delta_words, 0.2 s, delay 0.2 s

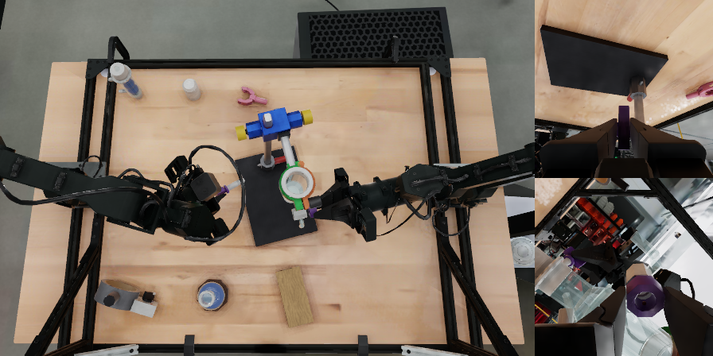R 92 723 94, -97 0 -23, 17 -70 -69, 23. L -107 777 137, 53 78 34, -53 -1 85, 10. Camera 949, -1 98 21, 100 1 0

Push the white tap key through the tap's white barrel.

R right 0 tipaway 0 close 23 L right 17 up 13 near 15 tipaway 1 cw 5 tipright 2 close 10
